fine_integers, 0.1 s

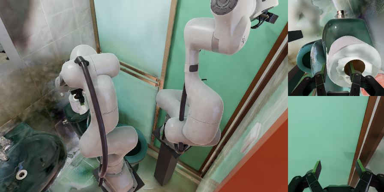R -141 -378 831, 7 -94 -34, -100 -7 0, 87. L 527 152 95, 2 4 -100, 99 -12 1, 57. Camera -431 428 1137, 51 -46 -73, -63 -78 5
-14147,-37768,83098,15253,-14170,10639,8726,52698,15213,9476,-23348,-20703,-612,5689

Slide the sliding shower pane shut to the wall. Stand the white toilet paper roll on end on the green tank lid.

-14295,-37699,83184,15240,-14186,10648,8760,52605,15161,9488,-23317,-20734,-620,5636
